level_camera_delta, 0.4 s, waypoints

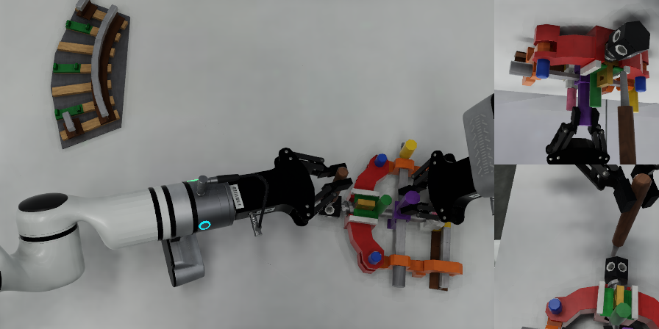R 210 692 214, -51 86 -2, -2 1 100, 19. L 107 626 221, 94 21 27, -28 3 96, 13. Camera 790, 0 93 35, 100 0 0

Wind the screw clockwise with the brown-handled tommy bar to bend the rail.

R499499504501501500481 L500505538471482503487
